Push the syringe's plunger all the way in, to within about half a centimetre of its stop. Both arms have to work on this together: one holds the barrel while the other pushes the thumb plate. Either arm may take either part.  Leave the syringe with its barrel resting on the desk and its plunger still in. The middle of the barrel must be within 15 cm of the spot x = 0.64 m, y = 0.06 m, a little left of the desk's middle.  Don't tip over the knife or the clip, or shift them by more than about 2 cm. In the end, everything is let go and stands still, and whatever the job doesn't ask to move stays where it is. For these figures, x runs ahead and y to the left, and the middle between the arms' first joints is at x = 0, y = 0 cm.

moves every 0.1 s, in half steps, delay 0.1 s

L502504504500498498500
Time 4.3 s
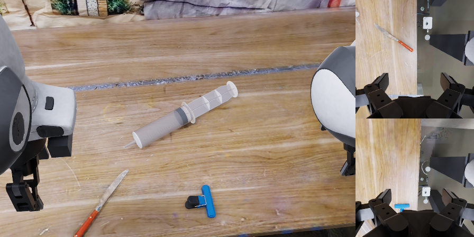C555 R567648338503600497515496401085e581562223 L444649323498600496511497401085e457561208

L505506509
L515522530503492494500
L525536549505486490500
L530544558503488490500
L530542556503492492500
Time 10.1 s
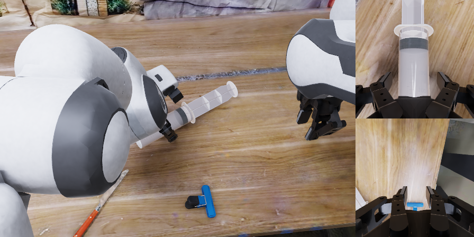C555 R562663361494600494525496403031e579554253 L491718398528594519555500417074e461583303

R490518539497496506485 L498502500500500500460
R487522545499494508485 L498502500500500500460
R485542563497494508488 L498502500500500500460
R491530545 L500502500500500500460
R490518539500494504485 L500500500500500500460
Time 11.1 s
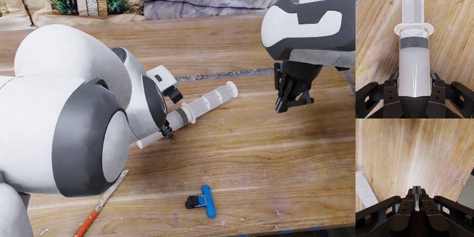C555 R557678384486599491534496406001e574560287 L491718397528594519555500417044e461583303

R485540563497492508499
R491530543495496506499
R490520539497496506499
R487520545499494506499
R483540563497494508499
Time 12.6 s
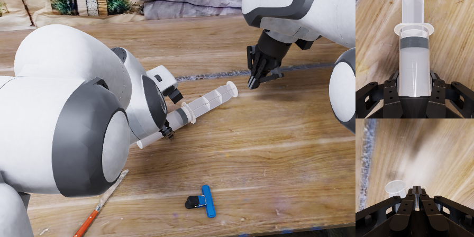C555 R548702421474595483549498413001e571588324 L491718397528594519555500417044e461583303

R487518543497494506499
R486534551497494506499
R494532536498496504499
R496518520500496504499
R495516513
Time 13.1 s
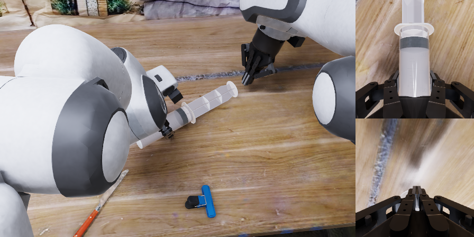C555 R546708430471594481553499415001e572602332 L491718397528594519555500417044e461583303

R497526514498498502499
R497524512498498502499
R499512510
R499508508500498502499
R500514504
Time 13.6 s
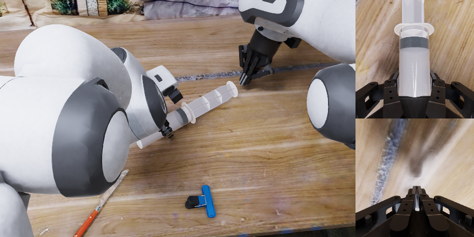C555 R545712433470593480554499416001e572608334 L491718397528594519555500417044e461583303

R500518504
R500516502500498502499
R500508504
R500504502
hold
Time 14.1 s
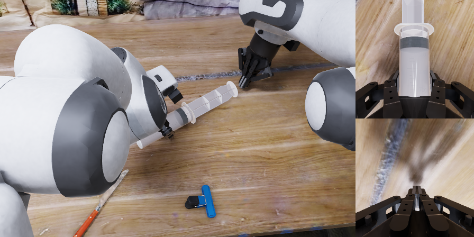C555 R545715433469593479555500417001e572611335 L491718397528594519555500417044e461583303

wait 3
R496502498
R492502495
R477502486
R464500476
R453498469
R453500467
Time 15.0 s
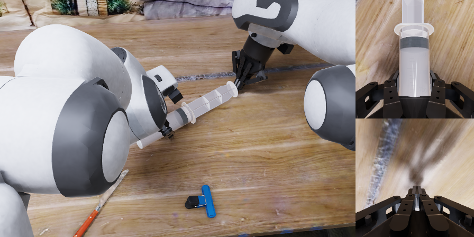C555 R540716430469593479556500417001e571608334 L491718397528594519555500417044e461583303

R453500467
R450500464
R450500464
R450500464
R453500467
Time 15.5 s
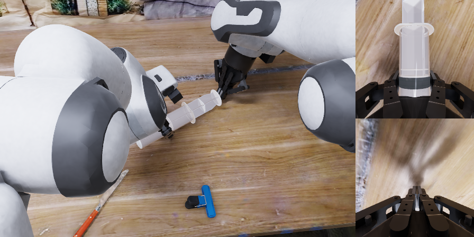C555 R527716421469593479556500417001e566601330 L491718397528594519555500417044e461583303

R459500471
R470500479
R478500482
R480500484
R480500484
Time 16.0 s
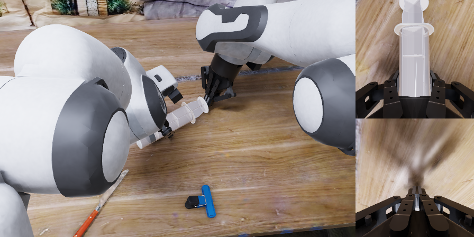C555 R519716416469593479556500417001e563598328 L491718397528594519555500417044e461583303

R483500486
R487500489
R487500491
R485500488
R485498488
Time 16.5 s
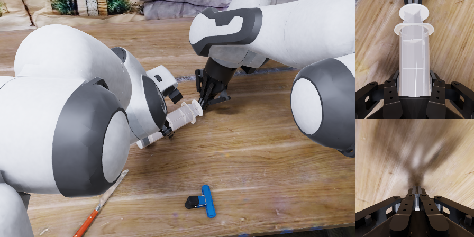C555 R515716413469593479556500417001e562596327 L491718397528594519555500417044e461583303

R491498493
R494498495
R494498495
R494498495
R494498495
R494498495
R494498495
R494498495
R494500495
R502498500
R510498505
R526490517 L500500500500500500530
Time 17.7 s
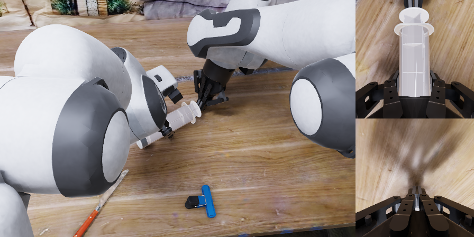C555 R514716413469593479555500417001e562596327 L491718397528594519555500417044e461583303

R541484529 L500500502500500500530
R545466531500500500514 L498500502500500500530
R539452526500500498513 L498500502500500500522
R524458517500498498511 L498500500500500500513
R519454510498500500530 L492470495
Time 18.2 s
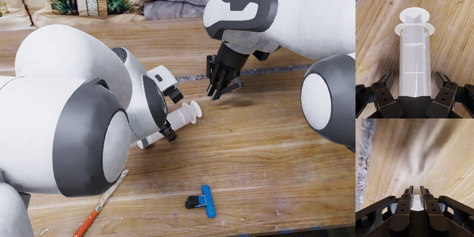C555 R523707419469593480555500417014e565595327 L491718398528594519555500417072e461582302

R519450510500500500528 L485440490
R515432508500500500540 L478410484500500500511
R506430501500500498540 L476406479498500500511
R500464498500500498540 L486440484498500500508
R502492500500500498539 L493472491
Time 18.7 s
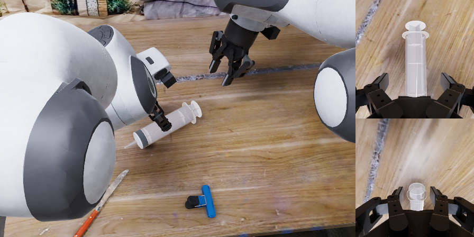C555 R525692420468593479555500417050e567590324 L487700395529594519555500417085e459573294

R506504501498500500530 L496494496
R506496503500500500521 L496492498
R504492504500500500511 L496484498
R502494502 L496484496
R502496500 L496488496
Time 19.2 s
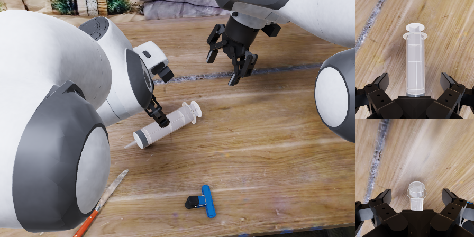C555 R526691420469593479556500417085e567589324 L486697395529594519555500417085e459570291

L496494496
L498498496
hold
hold
hold
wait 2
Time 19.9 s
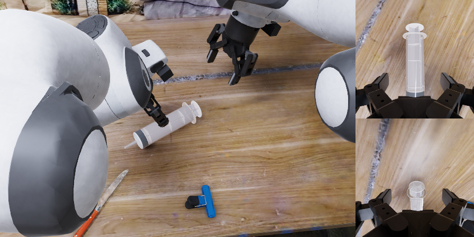C555 R526691420469593479555500417085e567589324 L486696394529594518555499417085e459570289

hold
hold
hold
hold
hold
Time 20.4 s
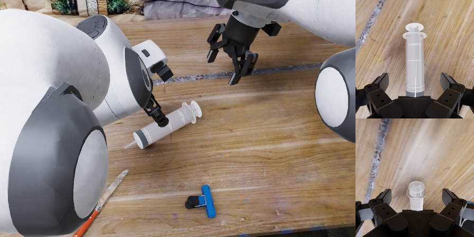C555 R526691420469593479555500417085e567589324 L486696394529594518555499417085e459570289

hold
hold
hold
hold
hold
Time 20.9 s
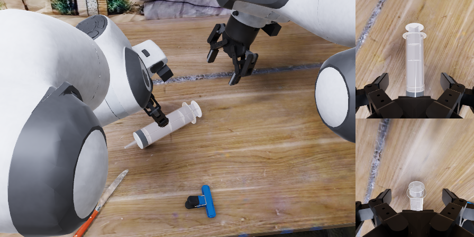C555 R526691420469593479555500417085e567589324 L486696394529594518555499417085e459570289

hold
hold
hold
hold
hold
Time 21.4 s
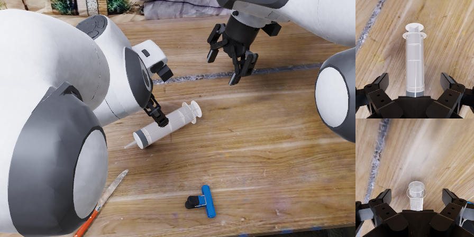C555 R526691420469593479555500417085e567589323 L486696394529594518555499417085e459570289

done
